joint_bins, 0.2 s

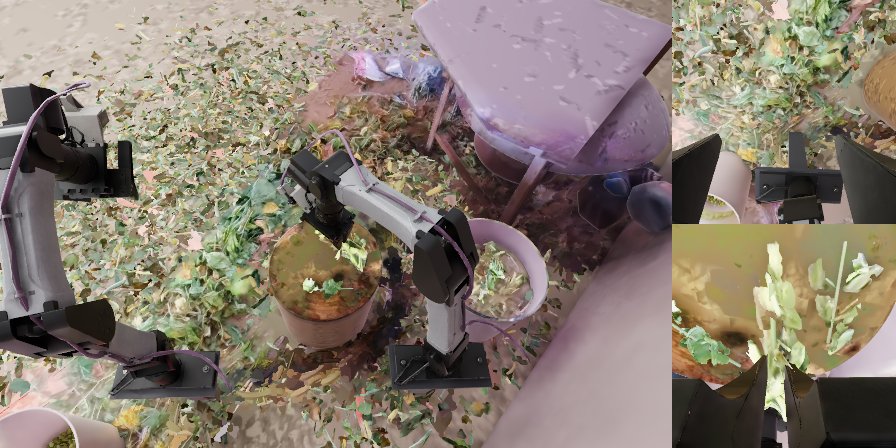R joints 43 108 98 -75 -1 -6, 249 -79 423, 5 6 -100, 76 -65 0, 12. L joints 12 85 111 -87 5 9, 274 360 602, 50 2 -87, 2 -100 -1, 87. Camera -162 -48 1218, 50 -3 -86, -3 -100 2

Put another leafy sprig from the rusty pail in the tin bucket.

128 128 128 128 128 128 13 128 128 128 128 128 128 255
